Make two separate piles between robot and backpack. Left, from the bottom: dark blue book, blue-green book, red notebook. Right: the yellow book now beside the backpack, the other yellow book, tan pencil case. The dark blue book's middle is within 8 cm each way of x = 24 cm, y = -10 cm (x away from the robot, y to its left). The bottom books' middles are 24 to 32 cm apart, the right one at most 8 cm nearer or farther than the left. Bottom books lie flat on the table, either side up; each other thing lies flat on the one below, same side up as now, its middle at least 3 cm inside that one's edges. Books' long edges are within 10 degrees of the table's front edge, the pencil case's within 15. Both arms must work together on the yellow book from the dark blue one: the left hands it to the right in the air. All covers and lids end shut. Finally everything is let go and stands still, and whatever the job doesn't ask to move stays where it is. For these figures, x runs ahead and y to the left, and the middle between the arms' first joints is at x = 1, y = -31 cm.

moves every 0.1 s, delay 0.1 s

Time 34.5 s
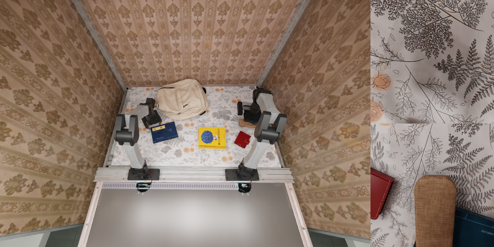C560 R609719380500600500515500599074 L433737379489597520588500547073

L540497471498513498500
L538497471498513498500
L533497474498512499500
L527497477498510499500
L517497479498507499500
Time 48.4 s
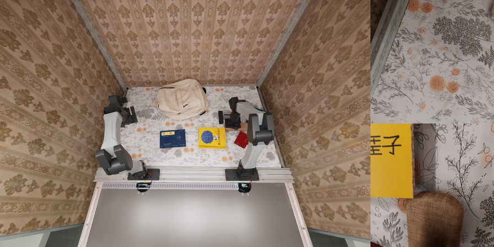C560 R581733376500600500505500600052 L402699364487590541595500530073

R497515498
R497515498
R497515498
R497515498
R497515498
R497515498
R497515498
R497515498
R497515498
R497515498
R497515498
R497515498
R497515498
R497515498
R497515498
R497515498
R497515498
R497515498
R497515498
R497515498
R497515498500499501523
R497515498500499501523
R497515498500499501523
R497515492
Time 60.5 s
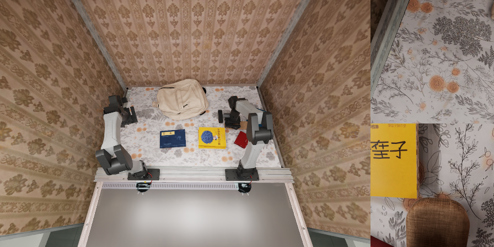C560 R578730375499600496504504600053 L402699364487590541595500530073

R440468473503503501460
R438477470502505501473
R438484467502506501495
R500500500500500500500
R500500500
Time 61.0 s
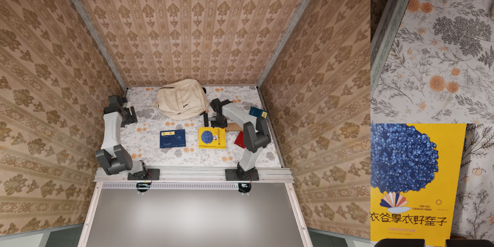C560 R553722366499600499499501600000 L402699364487590541595500530073

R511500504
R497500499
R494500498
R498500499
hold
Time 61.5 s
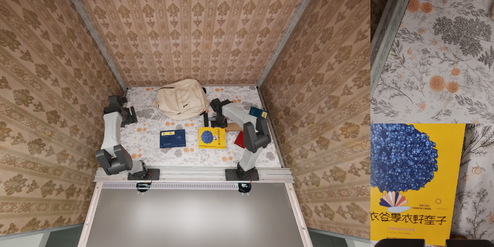C560 R555722367500600499500501600000 L402699364487590541595500530073

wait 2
R501499500
R502499500
R508497502
R514496504
R523495508500500500514
R530495510500500500509
R533495512500500500526
R533496512500499500512
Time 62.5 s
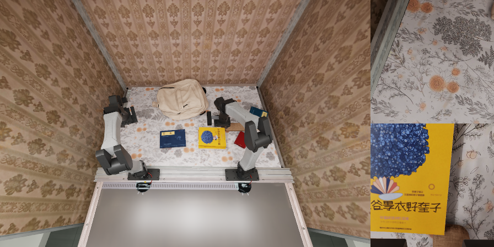C560 R562722369500600499504501600015 L402699364487590541595500530073

R532497513500498500529
R531497513501498500514
R530499514501498500527
R530501516501498500514
R526504516501498500522
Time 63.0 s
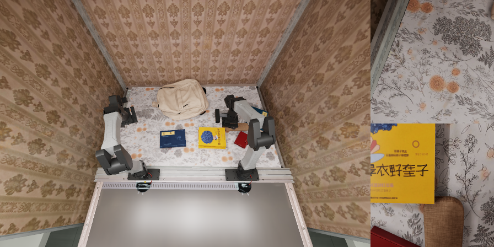C560 R574722372500600499507501600058 L402699364487590541595500530073

R522505517502498500510
R514503515502497501508
R509501515503497501500
R504499514504497501500
R502498514504498501500
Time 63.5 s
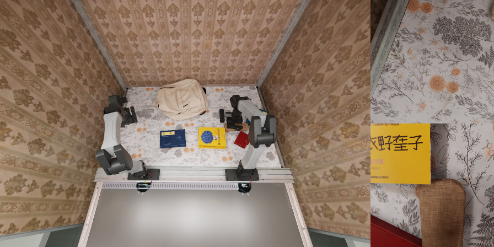C560 R581725372500600496507504600074 L402699364487590541595500530073

R502498513504498501500
R502498513504499501500
R502498513504499501500
R501498511503499501500
R500498508
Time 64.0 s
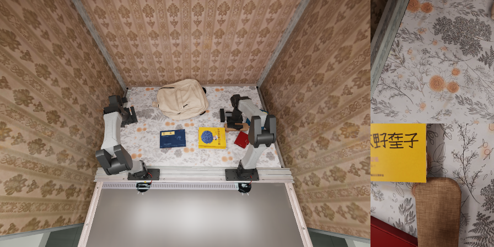C560 R582724374500600498506502600074 L402699364487590541595500530073

R499499504
hold
hold
hold
hold
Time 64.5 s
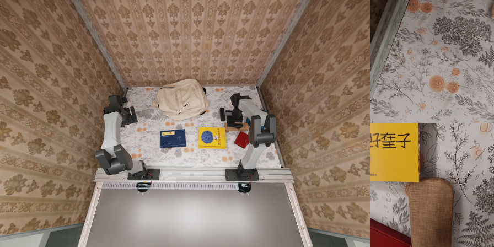C560 R582724376499600499505501600074 L402699364487590541595500530073

hold
R500503500501500499500
R499506501
R499512502502500499500
R498519500501499499500
R498524497
R498527494
R499526494
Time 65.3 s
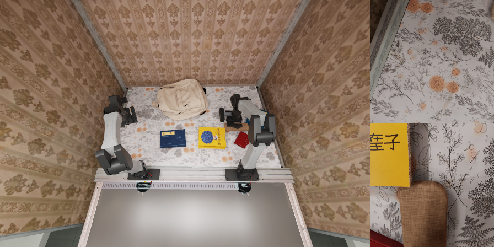C560 R582728378499600502505498600074 L402699364487590541595500530073

R499524494
R499521493498499499500
R499519493
R499518493
R499518492497499499500
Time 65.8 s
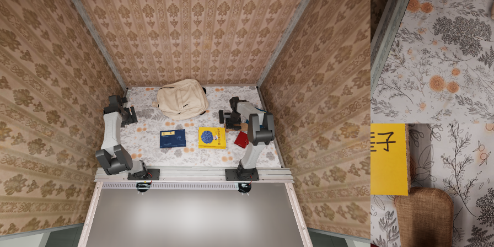C560 R582733377499600502505498600074 L402699364487590541595500530073

R499517492497499499500
R499517492497499499500
R499517492497499499500
R499517492
R499517492497499499500
R499515494
R499504497
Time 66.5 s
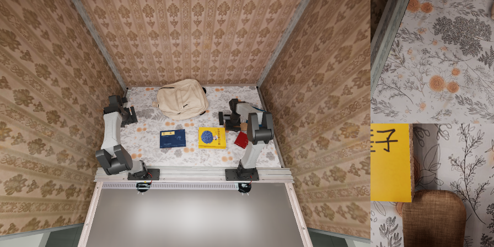C560 R582737376499600499505501600074 L402699364487590541595500530073

R499499499
R499499499
R499499499
R499499498
R499499499
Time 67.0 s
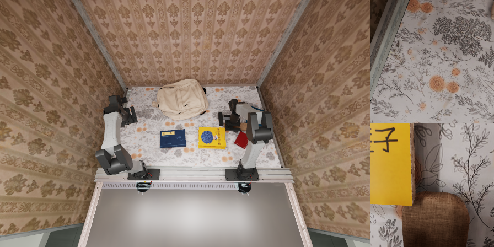C560 R582737376500600499505501600074 L402699364487590541595500530073

R499499499
R499499499
R499499499
hold
R499499499
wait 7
R499499499500500500495
R499499499500500500495
R499499499500500500489
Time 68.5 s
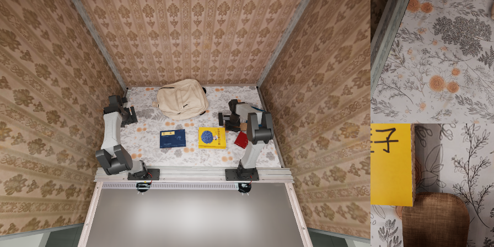C560 R581737376500600499504501600068 L402699364487590541595500530073

R501499498500501500489
R501499499500501500489
R502499499500501500489
R502499499500501500495
R501499499500501500495
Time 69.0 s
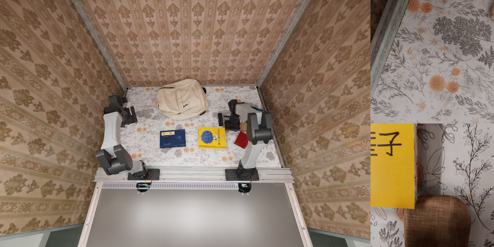C560 R581737376500600499503501600057 L402699364487590541595500530073

R501499499500501500495
R501499499500501500505
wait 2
R502499500
R503499500
R503497501
R504495501
R504493502
R504492502
R504492504
R504492505
R503492506
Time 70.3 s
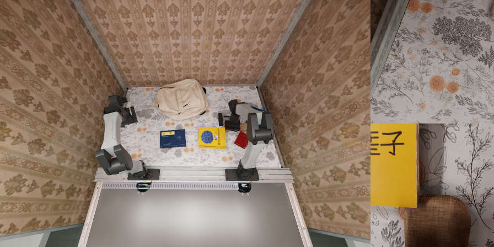C560 R581737375499600499504501600057 L402699364487590541595500530073

R503492506
R503492506
R503492507
R502494507
R502496505
R501498503
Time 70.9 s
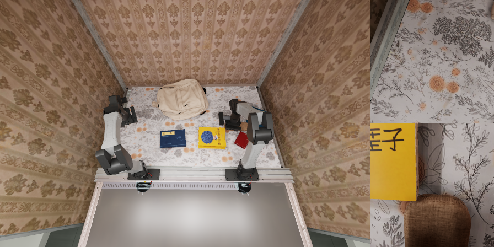C560 R582736375499600498504502600057 L402699364487590541595500530073

R501498502
R501499502
R501499502
R501499502
hold
R501498501
R502498500
R504494501499500500500
R505490501
R504486500
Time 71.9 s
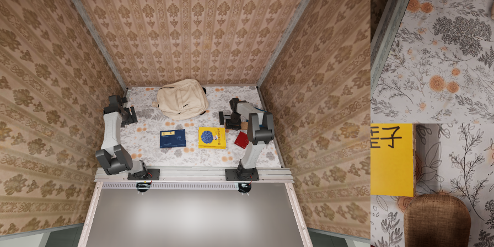C560 R582734377499600499504501600057 L402699364487590541595500530073

R502484496
R500482494497499500500
R500481495497500500500
R500483497
R500487497498500500500
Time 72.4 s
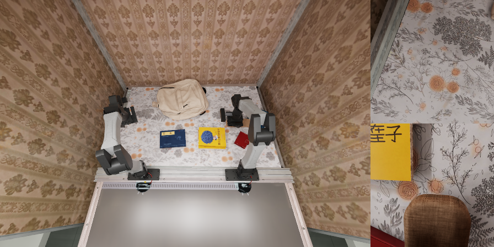C560 R583727378499600500503500600057 L402699364487590541595500530073

R500494496
R500498495
R500500496
R500501497
R500501498
